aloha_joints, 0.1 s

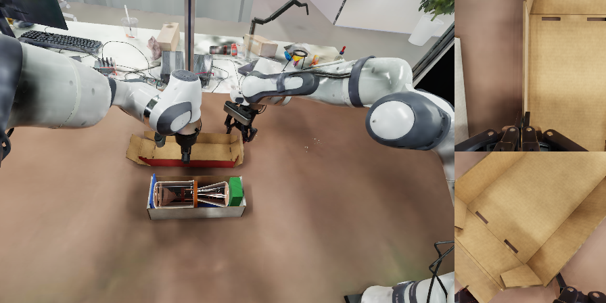R joints 11 59 17 -70 4 121 -114, 639 -180 20, -22 25 -94, 75 66 0, 75. L joints -51 50 7 -81 -8 129 -130, 514 19 43, -2 0 -100, 100 -2 -2, 4. Camera 3 2 717, 63 -16 -76, -9 -99 13
[-0.890, 0.865, 0.129, -1.414, -0.134, 2.257, -2.261, 0.04, 0.185, 1.024, 0.304, -1.225, 0.067, 2.116, -1.987, 0.85]

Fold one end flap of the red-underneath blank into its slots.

[-0.907, 0.856, 0.142, -1.479, -0.134, 2.325, -2.298, 0.00, 0.153, 0.948, 0.331, -1.373, 0.073, 2.199, -2.041, 0.80]
